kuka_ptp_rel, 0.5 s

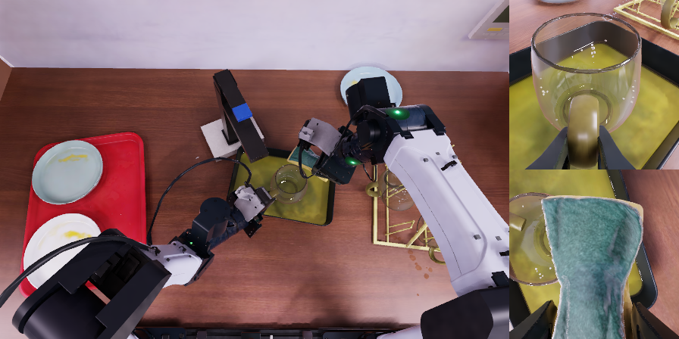R joints 7 105 89 -62 -15 -51, 382 -146 145, 15 28 -95, 88 -48 0, 45. L joints -35 110 29 59 17 7, 322 -31 64, 57 -74 -36, -79 -61 1, 17. Camera 149 -1 707, 36 1 -93, 2 -100 0

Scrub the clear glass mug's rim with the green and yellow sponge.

R: PTP_REL {A1 0.03, A2 -0.05, A3 -0.44, A4 0.36, A5 0.01, A6 0.03}
R: GRIP(0.0)
L: PTP_REL {A1 0.04, A2 0.02, A3 0.16, A4 -0.10, A5 0.04, A6 0.00}
L: GRIP(0.0)
